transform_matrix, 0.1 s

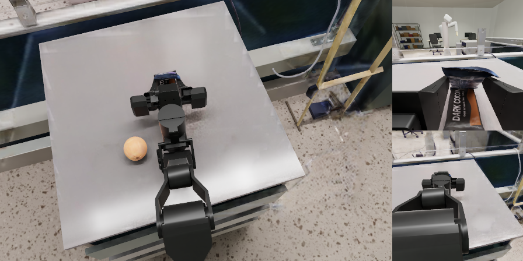R 628 32 70, 100 6 -5, 6 -100 -2, 47. Camera 153 0 764, 42 -4 -91, -11 -99 -1
matrix: 0.053 0.057 0.997 0.628 -0.014 -0.998 0.058 0.032 0.998 -0.017 -0.052 0.070; gripper: 0.047

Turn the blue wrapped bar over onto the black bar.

matrix: 0.057 0.057 0.997 0.621 -0.013 -0.998 0.058 0.032 0.998 -0.017 -0.056 0.052; gripper: 0.045
